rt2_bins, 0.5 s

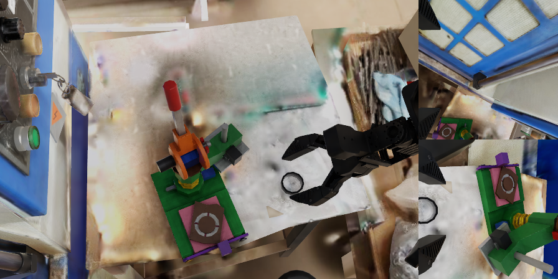R 269 -295 61, 39 51 -77, 80 -60 1, 76. L 265 234 528, 54 -9 -84, -16 -99 0, 108. Camera 169 35 1039, 26 -26 -93, -71 -71 0

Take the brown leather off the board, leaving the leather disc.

0 142 181 139 134 124 108 71 128 128 128 128 128 128 0
